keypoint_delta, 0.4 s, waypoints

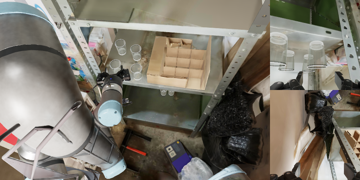R 422 326 224, 10 87 49, -98 0 20, 87. L -165 652 479, -11 43 90, -99 -1 -11, 68. Camera 751, -9 87 49, 99 11 0

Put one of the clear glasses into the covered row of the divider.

R500500500504500499496500501 L496523549496501500505501501
